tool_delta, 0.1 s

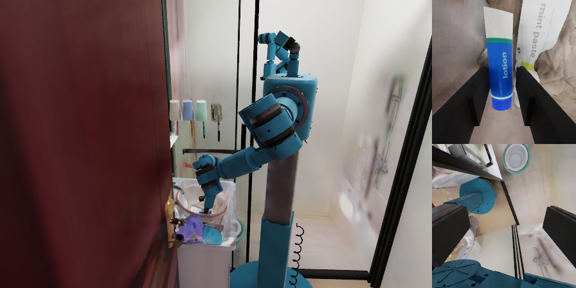R 322 236 1615, -2 100 -4, 40 5 92, 72. L -55 839 1222, -24 97 4, 4 -3 100, 26. Camera 795, 0 34 94, 100 0 0

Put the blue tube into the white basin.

R500500500 L498500507500499500486
